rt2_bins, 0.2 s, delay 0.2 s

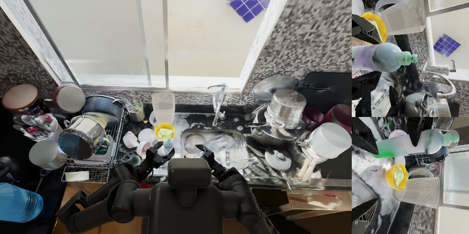R 360 -38 263, 67 66 -34, 70 -71 0, 95. L 354 74 332, 77 -53 -35, -57 -82 0, 59. Camera -119 48 1413, 53 -1 -85, 2 -100 2

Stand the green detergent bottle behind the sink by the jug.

0 128 128 128 128 128 129 0 136 117 128 128 127 121 205
